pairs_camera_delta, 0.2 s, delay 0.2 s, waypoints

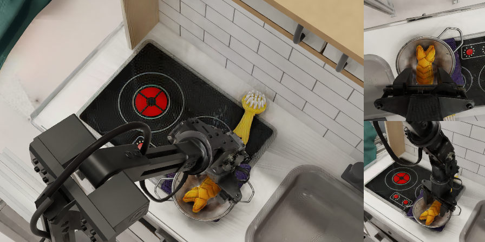R 47 90 859, 2 36 93, -65 -70 29, 44. Camera 878, 0 -37 -93

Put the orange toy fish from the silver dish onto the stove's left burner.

position x=-2 y=+4 z=+6 rotation rx=-0.4 ry=-0.1 rz=+0.4 grip=-44
